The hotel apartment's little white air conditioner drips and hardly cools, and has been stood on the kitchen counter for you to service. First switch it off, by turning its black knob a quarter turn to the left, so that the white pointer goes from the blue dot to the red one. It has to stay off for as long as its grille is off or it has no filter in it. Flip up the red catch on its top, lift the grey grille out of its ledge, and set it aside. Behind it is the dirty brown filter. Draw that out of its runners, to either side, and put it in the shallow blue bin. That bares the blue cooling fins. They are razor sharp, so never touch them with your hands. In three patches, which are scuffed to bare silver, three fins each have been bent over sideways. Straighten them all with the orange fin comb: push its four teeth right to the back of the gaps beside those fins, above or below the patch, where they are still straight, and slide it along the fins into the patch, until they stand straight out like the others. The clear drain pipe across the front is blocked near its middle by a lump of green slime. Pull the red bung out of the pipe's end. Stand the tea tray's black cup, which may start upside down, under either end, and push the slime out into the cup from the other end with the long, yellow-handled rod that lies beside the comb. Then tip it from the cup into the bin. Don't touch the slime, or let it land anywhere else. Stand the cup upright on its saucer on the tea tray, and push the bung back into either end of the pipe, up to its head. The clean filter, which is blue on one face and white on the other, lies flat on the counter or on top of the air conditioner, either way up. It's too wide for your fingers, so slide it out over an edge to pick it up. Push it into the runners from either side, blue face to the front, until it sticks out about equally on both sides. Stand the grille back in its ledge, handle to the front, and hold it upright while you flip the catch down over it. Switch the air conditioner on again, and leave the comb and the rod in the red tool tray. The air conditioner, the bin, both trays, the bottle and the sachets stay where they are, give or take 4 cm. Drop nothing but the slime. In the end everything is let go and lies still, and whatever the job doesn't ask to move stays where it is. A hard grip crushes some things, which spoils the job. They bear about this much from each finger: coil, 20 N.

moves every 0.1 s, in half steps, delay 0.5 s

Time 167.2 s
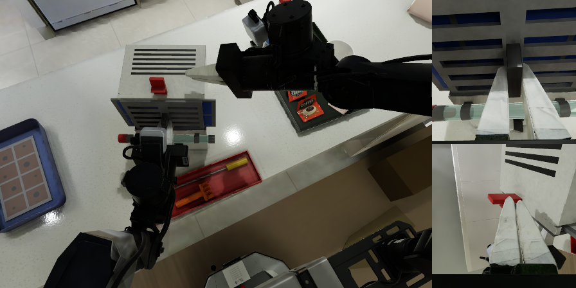C568 R489607326411539526541591506000 L475632314502517598600500498012

R485498494483510499500
R487494494490506502500
R493496497
hold
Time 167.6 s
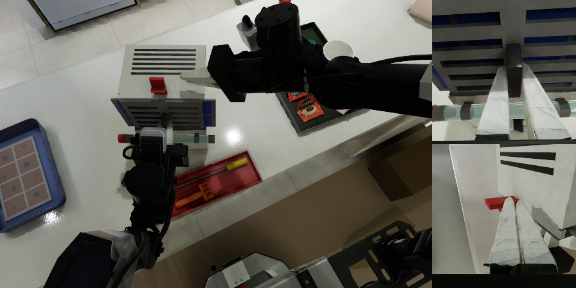C568 R486609326413541526542591497000 L475632314502517598600500498012

hold
hold
hold
hold
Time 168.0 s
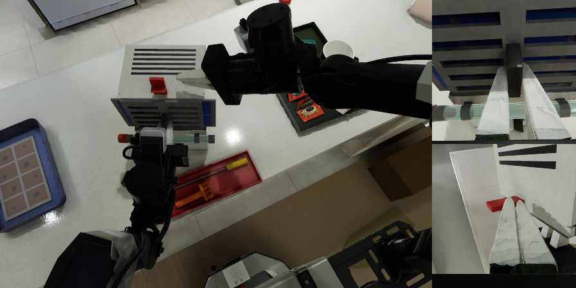C568 R485609325414543527542590488000 L475632314502517598600500498012

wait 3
R478496506
R456494511
R446492514502498501500
R451492513
R471482492
R490474467
R498480449
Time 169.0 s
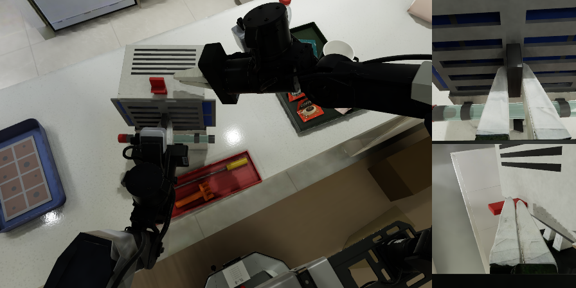C568 R482609326414543527541590488000 L475632314502517598600500498012

R500484445
R498506445
R498524445
R501540457
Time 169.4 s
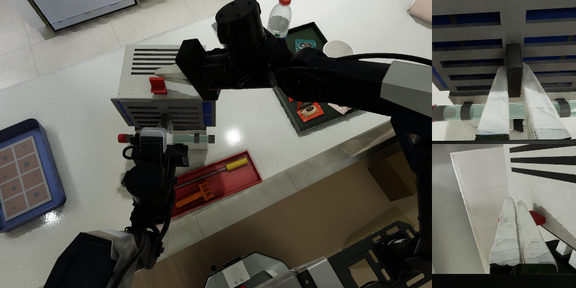C568 R475608327414543527542590488000 L475632314502517598600500498012

R502548466
R504534482
R503520493
R527498494 L500502500500500500523
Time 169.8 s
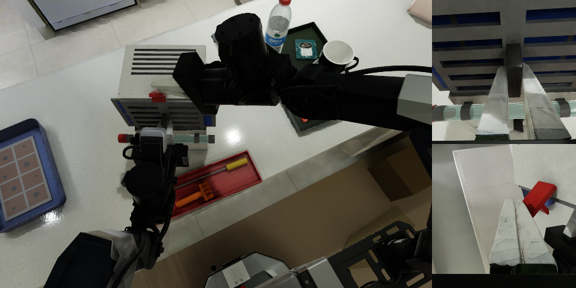C568 R474606318413542528540591489000 L475632314502517598600500498012

R550488491 L500502500500500500523
R567482486 L500502500500500500518
R571476487 L501494498
R572466481 L501492478
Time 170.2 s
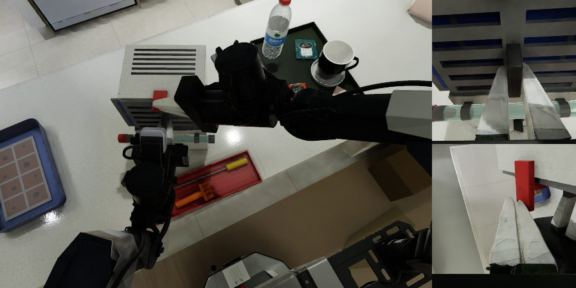C568 R474612313413542527540591489000 L475632314502517598600500498012

R569462478500498500500 L501490459
R562462479 L502488451
R563464481 L501492459500496491500
R566466479 L501504463496496485500
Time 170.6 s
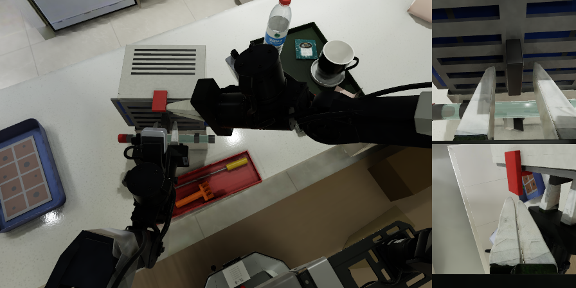C568 R482611310414543526541590488000 L475634315502518598600500498033

R563466480 L501512468496496485500
R559468480 L500528480493494477500
R557472479 L501542492489492469500
R536482487 L501556494485490469500
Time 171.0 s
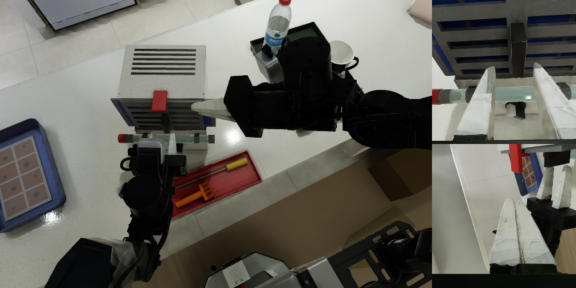C568 R494604306413543525541590488000 L473634309501519598600499499034

R518490495 L502566490482490470500
R504500500 L503564488483490469500
L502562486483490469500
L501562492485490469500
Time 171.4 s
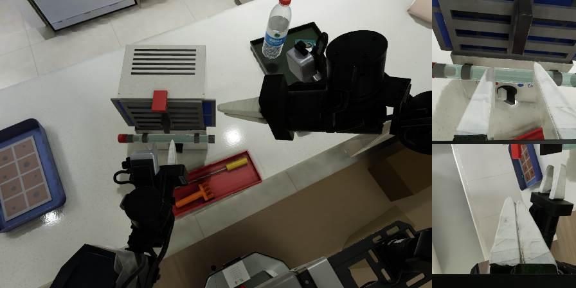C568 R505598302413543525541590488000 L473638304500522597599484503034

L499556497486490472500
L500538500490494483500
L502528505496496485500
L502522510496494483500
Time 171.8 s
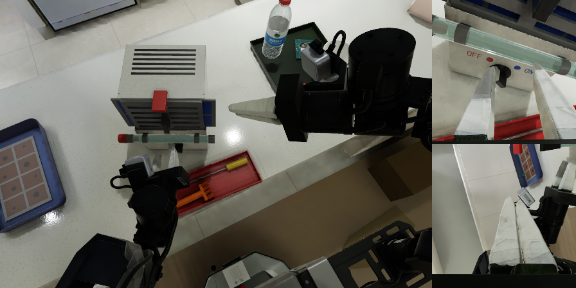C568 R508596301413542525541591489000 L473648303500532595591462513034

L500526509496494485500
L501520507497496488500
L502514505498498490500
L501512503497496492500
